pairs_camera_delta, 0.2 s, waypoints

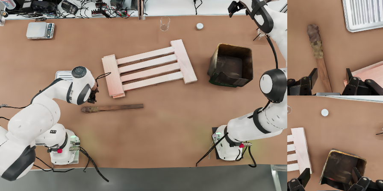R 521 -443 1063, 5 26 97, 99 -13 -1, 87. L -303 4 1229, 1 33 95, 13 -94 32, 61. Camera 1294, 0 -32 -95

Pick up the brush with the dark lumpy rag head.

L: position x=+14 y=+23 z=+14 rotation rx=+0.0 ry=-1.6 rz=-4.2 grip=+1
